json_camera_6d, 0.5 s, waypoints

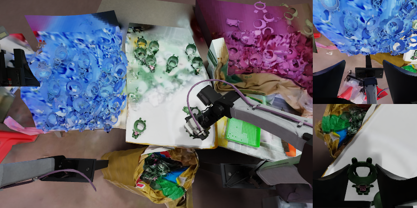R 156 131 641, -61 65 46, -57 -76 31, 57. L -430 -70 445, 1 -11 99, 100 1 -1, 87. Camera 705, 0 -34 -94
{"right": {"position": [0.156, 0.131, 0.641], "rotation": [-0.544, 0.073, -0.836, -0.573, -0.761, 0.306], "gripper": 0.057}, "left": {"position": [-0.430, -0.070, 0.445], "rotation": [0.006, -0.994, -0.113, 1.000, 0.007, -0.005], "gripper": 0.087}}

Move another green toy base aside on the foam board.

{"right": {"position": [0.155, 0.128, 0.640], "rotation": [-0.525, 0.080, -0.847, -0.577, -0.765, 0.286], "gripper": 0.079}, "left": {"position": [-0.430, -0.070, 0.445], "rotation": [0.006, -0.993, -0.114, 1.000, 0.007, -0.005], "gripper": 0.087}}
